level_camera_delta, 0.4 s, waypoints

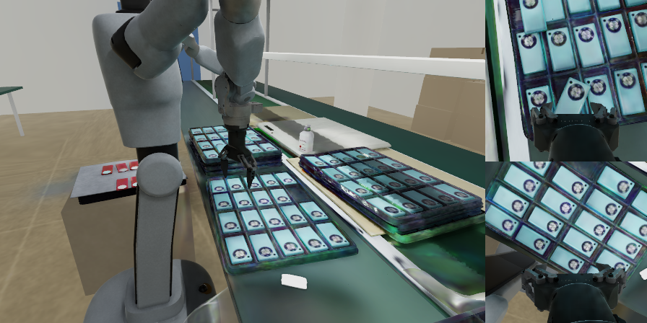R -18 383 759, 0 100 0, 70 0 -71, 102. L -69 418 1616, 2 98 -18, -99 0 -13, 80. Camera 523, 0 38 93, 100 0 0

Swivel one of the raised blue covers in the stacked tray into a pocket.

R501500499501501499499 L499510501500491500499
